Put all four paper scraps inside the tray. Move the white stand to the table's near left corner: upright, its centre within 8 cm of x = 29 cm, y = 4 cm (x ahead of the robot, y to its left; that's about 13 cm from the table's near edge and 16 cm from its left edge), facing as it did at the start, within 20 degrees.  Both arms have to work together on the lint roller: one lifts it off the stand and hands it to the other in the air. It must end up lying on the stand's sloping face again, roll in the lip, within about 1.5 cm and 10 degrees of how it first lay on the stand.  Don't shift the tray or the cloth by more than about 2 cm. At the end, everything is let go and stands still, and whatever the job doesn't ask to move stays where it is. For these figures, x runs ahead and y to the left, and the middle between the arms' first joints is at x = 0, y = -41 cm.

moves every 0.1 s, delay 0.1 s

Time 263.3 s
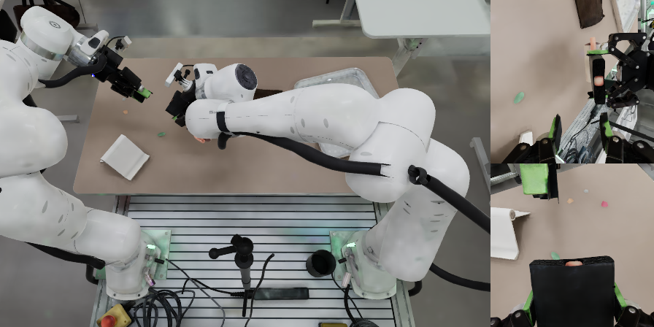C566 R453709395435572523533500594083e575620315 L431696396573562473558422478050e406609307

L521496507499498498500
L511500505
L508501502
L509502501500500499500
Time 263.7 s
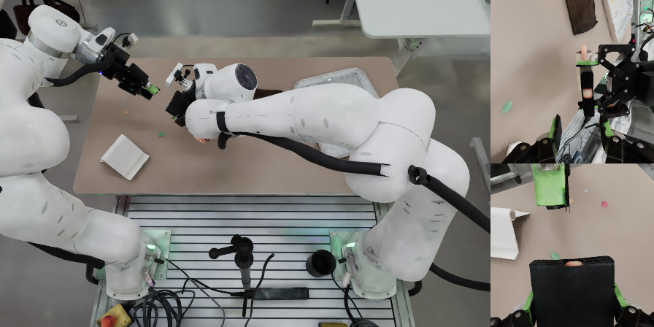C566 R453709395435572523533500594083e575620315 L437694397575560473557420480050e406609308

L512502502
L509501502
L507501502500499499500
L507501502
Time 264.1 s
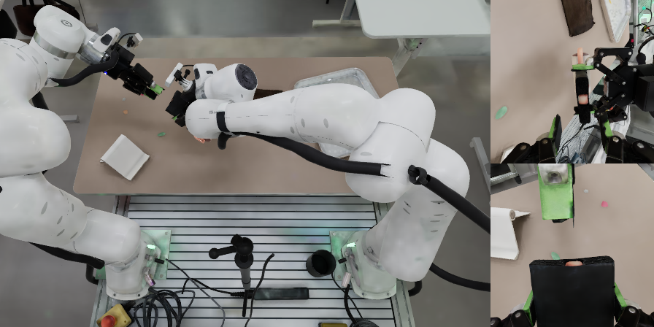C566 R453709395435572523533500594083e575620315 L441694398576559473556420480050e407609308

L508502502
L507501502
L504501501
hold
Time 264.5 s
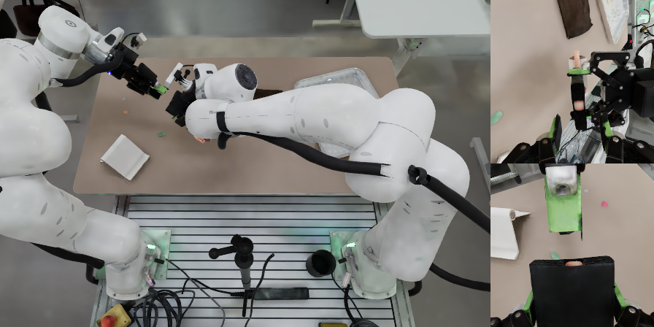C566 R453709395435572523533500594083e575620315 L443694398576559473555419480050e407609308

hold
hold
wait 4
L509507498499499501500
L516511496499498501500
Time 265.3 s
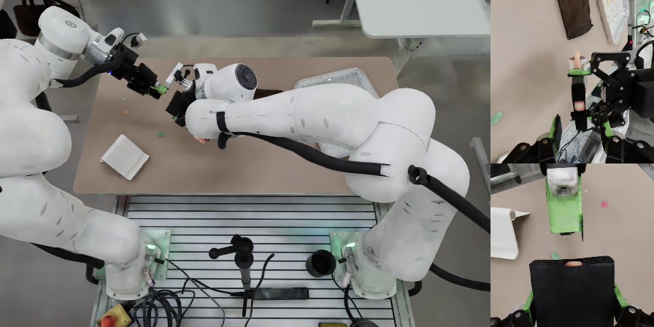C566 R453709395435572523533500594083e575620315 L443694398576559473556419480050e407609308

L517512496500498501500
L511508497
L508506497
L508506498
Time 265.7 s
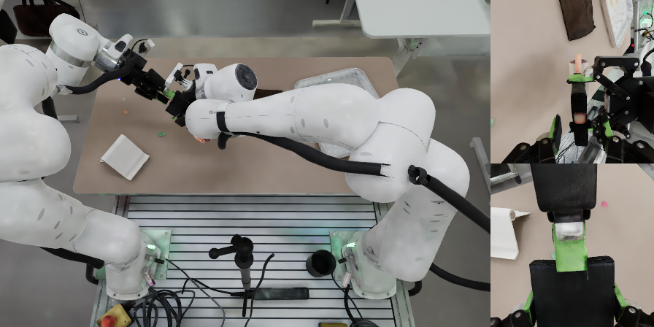C566 R453709395435572523533500594083e575620315 L449698397576560474557420482050e408609306

L507506498
L505504499
L506504498
L506504498
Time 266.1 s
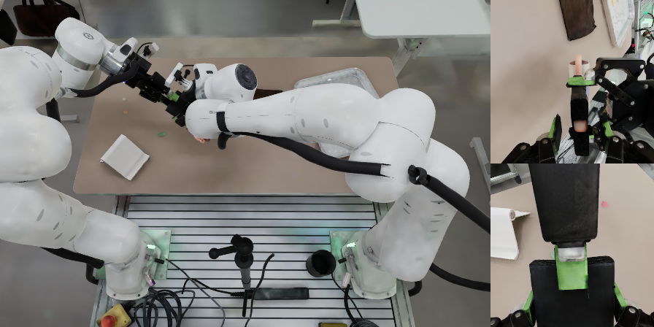C566 R453709395435572523533500594083e575620315 L452701396576560474557420482050e408609306

L505504498
L503502500500500501460
L501501500500500501460
L500500500500500500460
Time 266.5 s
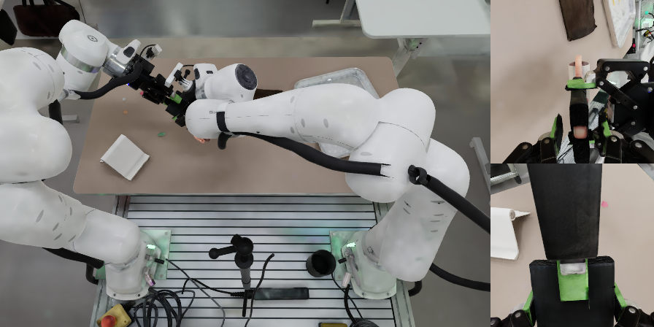C566 R453709395435572523533500594083e575620315 L454702395576560474557420482042e408609306

L499500500500500500463
L499500500500500500472
L500500500500500500481
L500500500500500500481
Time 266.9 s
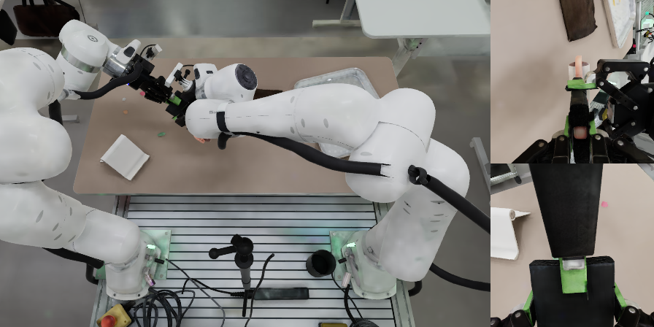C566 R453709395435572523533500594083e575620315 L454702395576560475558420482020e408609306

L500500500500500500481
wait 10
R501500500500499500514
hold
R508491497
R516483495
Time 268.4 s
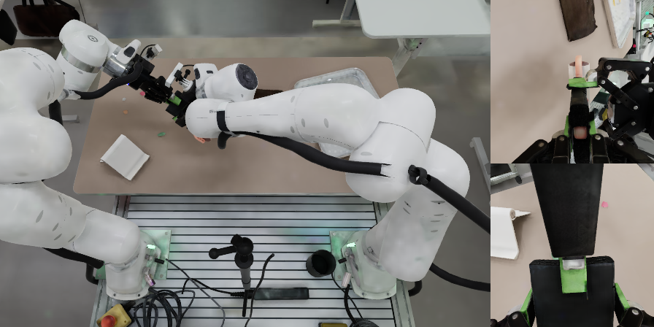C566 R453709395435572523533500595087e576619315 L454702395576560475558420482020e408609305

R524478493 L490500492501502501490
R527481496 L480499484501503502490
R528487502499502499500 L472498478501503503490
R530491507 L472498477501503503490
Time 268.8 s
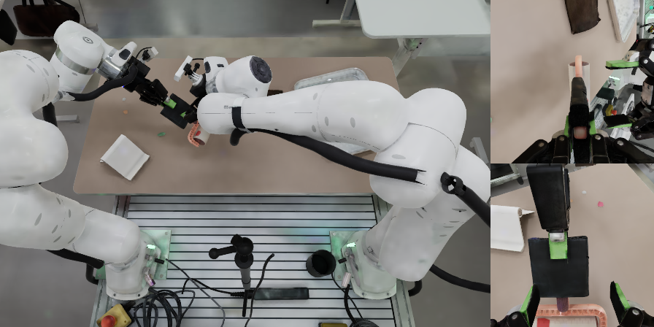C566 R461701393434572523533500595087e583615311 L450702392574562473558421480020e407608304

R531494510499502498500 L473500478501503504490
R531495511 L473499478501503503490
R530495511499502498500 L472498478501503503490
R530496512 L472499477501503503490
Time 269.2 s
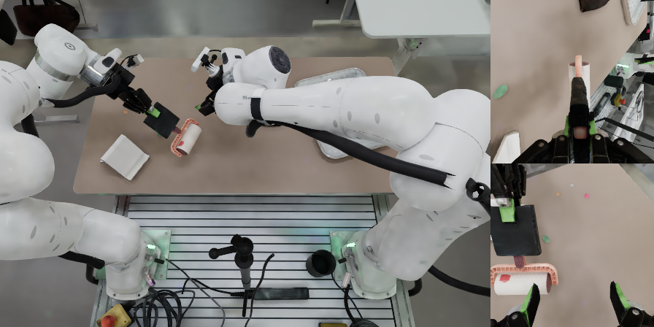C566 R475697398436573524536501593087e592611308 L437702382569566471562425476020e404608294

R530496512499502498500 L473500478501503503490
R530495512 L473499478501503503490
R530495511499502498500 L473499478501503504490
R530495511 L472499478501503504490
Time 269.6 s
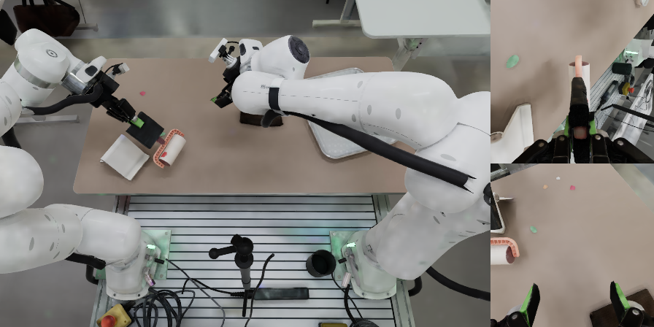C566 R487695403438575525539501592087e598609306 L425702373565570470564428472020e402608287

R530496511499502498500 L472500479501503503490
R530495512499502498500 L470500481501503503490
R531495511499502498500 L469502488501503502490
R530495511499502498500 L468504493501503502490
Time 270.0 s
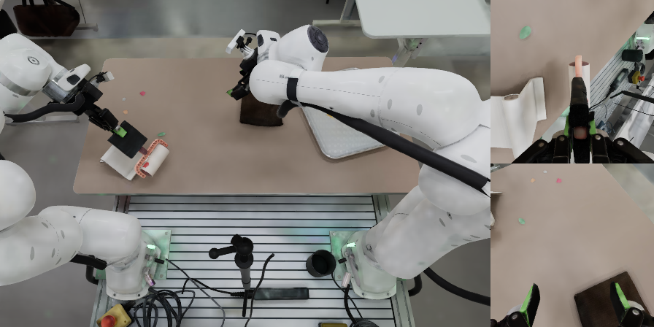C566 R500693408441576526542502591087e603608304 L413702365560573469566432468020e401608281

R518498506 L480504498
R514498506 L484503504
R515498506500501499500 L484504508
R520497508 L479505508
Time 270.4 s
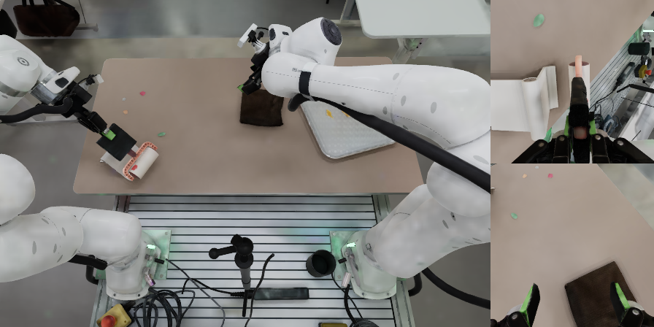C566 R508691412442577527544502590087e607607303 L404704365559575468566433466020e401608283

R512498503 L488503504
R508499503500501500500 L496499501
R509500504
R511499505
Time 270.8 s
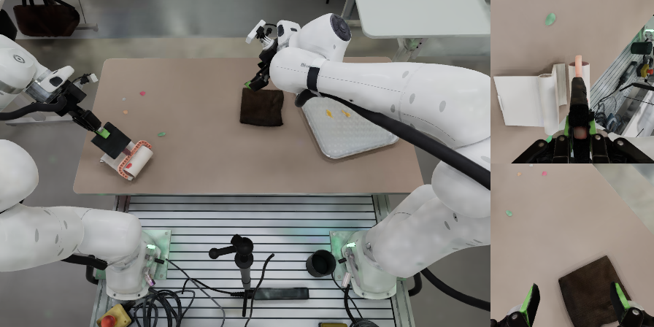C566 R513690414443577527545502589087e609607302 L400705367559574468566433466020e400608287

R509499502500500499500
R507499502
R507499503
R508499503
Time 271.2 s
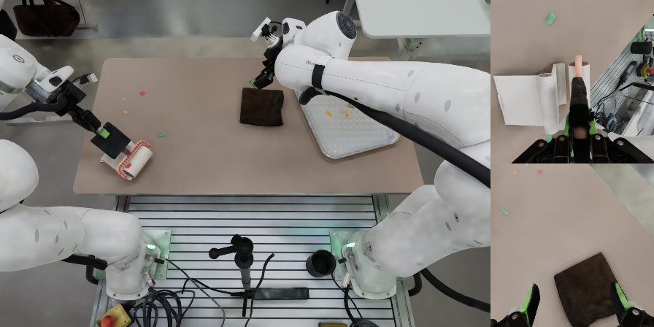C566 R516690415444578528546501589087e610607301 L400705367559574468566433466020e400608287

R507499502499500499500
R504499501
hold
hold
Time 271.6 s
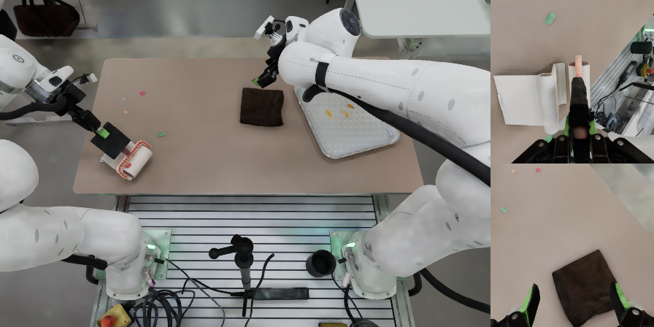C566 R519689416444578527546502589087e611607301 L400705367559574468566433466020e400608288

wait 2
L498505502
L496509503
L495511504
L497506503
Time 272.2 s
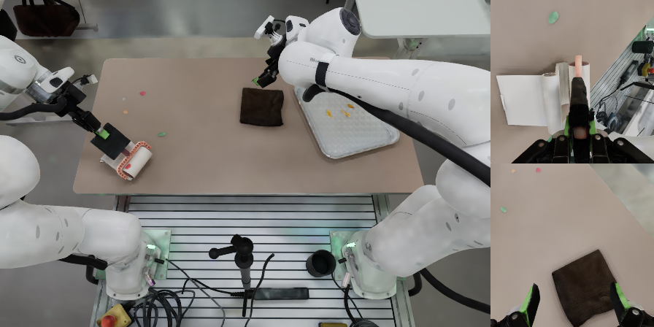C566 R519689416444578527546502589087e610607301 L399707367558574467566433466020e401608289

L498503503
L498505503501500500490
L498507503
L498508503
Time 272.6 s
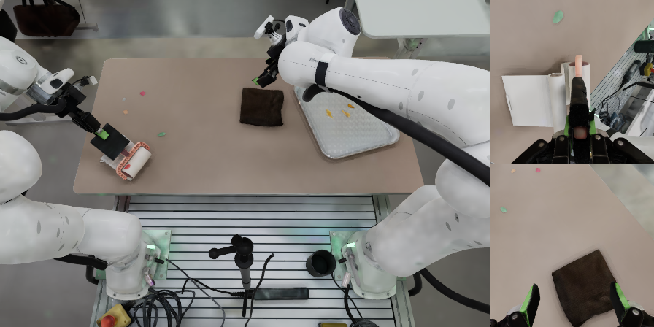C566 R519689416444578527546502589087e610607301 L398709368558575467566433466020e401608291

L498506502
L499503502
L501501502
hold
